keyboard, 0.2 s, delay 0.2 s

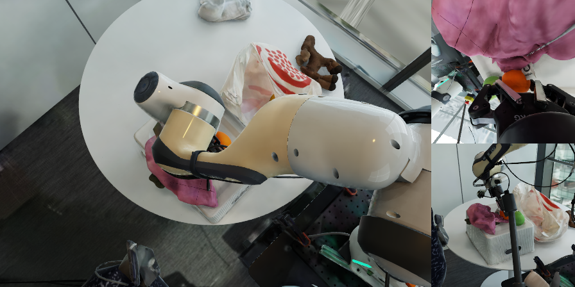R 15 821 223, 43 89 -10, -42 30 86, 70. Camera 1006, 0 96 26, 100 0 0

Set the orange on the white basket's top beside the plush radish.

> a15 r5 w11 k4 q3 j5 x40
